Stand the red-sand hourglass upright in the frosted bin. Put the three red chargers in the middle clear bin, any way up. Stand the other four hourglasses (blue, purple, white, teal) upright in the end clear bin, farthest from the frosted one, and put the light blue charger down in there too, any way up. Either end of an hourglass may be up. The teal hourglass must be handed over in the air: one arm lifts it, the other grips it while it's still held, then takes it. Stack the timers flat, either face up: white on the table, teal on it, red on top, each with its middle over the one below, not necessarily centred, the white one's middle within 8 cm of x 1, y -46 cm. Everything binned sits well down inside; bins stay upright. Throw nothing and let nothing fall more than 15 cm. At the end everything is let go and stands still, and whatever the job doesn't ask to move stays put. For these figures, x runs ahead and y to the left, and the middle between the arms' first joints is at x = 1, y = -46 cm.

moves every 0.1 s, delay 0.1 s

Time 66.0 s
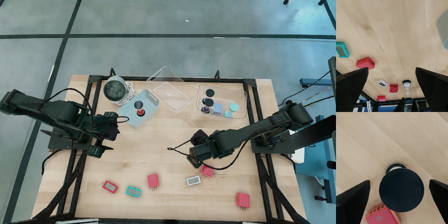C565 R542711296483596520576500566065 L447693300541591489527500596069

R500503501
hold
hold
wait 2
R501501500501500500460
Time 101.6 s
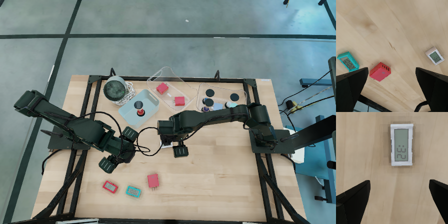C565 R516715306485599498488500599065 L463700286525597496560488579069

R565476497499501511500 L529515472514524511500
R565477498499501511500 L521511481510517508500
R565477496499501510500 L514508487507512506500
R566477497498500509500 L507504494503505503500
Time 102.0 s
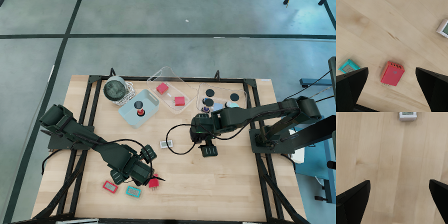C565 R542704305470595497489500599065 L473706276511599508582486555069

R565476497498499509500 L503500498
R554481497499498506500
R543485497499497504500
R522492499
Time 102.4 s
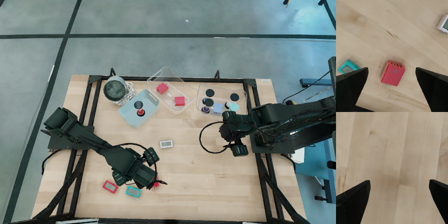C565 R565695303460591494487500599065 L474706275510599509584487553069

R507498500
hold
hold
hold
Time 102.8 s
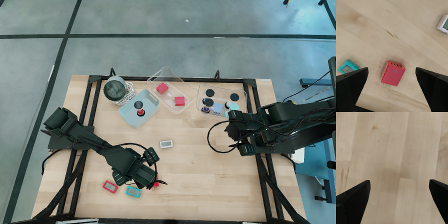C565 R569693303459591494486500599065 L474706275510599509584487553069

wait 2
L510507491504508504500
L519513481508516508500
L527530474512524513500
L531543472513526516500
L521544481509519512500
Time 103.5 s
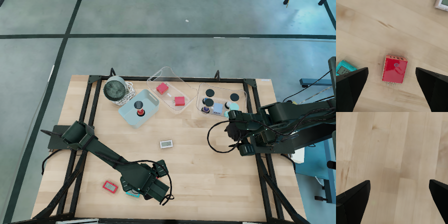C565 R569693303459591494486500599065 L483714267501598519595493531069

L509537492505510506500
L502527498502503502500
L502519500
L500510501
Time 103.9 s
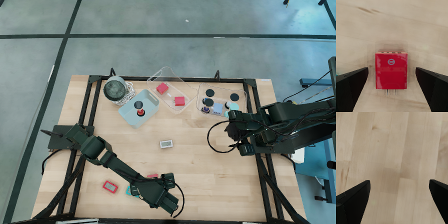C565 R569693303459591494486500599065 L487728264496597526598500518069

L499504501
hold
hold
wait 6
L500500500500500500460
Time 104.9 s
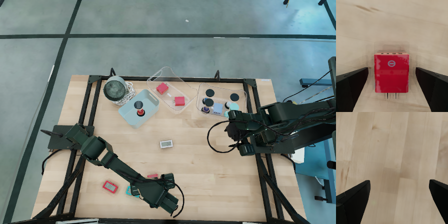C565 R569693303459591494486500599065 L486730264495597526598500517069

L500500500500500500460
L501499500500500500460
L500500500500500500460
L500500500500500500460
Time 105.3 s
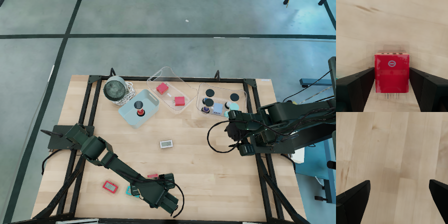C565 R569693303459591494486500599065 L486730264495596526599500517048

L500500500500500500460
L500488501
L501477502500499499490
L502467509499495498490
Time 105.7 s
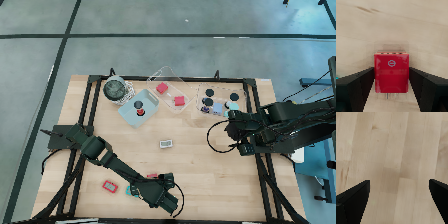C565 R569693303459591494486500599065 L486727264495596526599500517048

L502464515498492498490
L502477511499494498490
L501492504
hold
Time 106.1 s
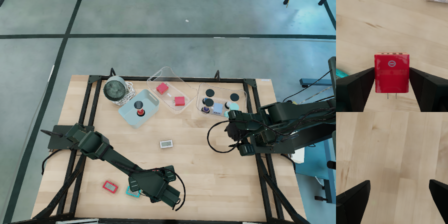C565 R569693303459591494486500599065 L487716268495597525597499524048

hold
hold
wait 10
L502490512499495499490
L503480525498490498490
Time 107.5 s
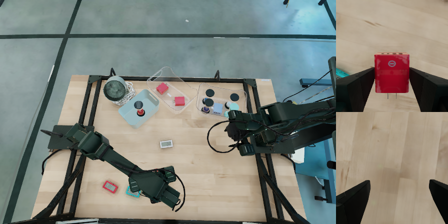C565 R569693303459591494486500599065 L487716268496597524597498525048

L506476546498482497490
L508476558497476495490
L510480566497471494490
L510485568497470494490
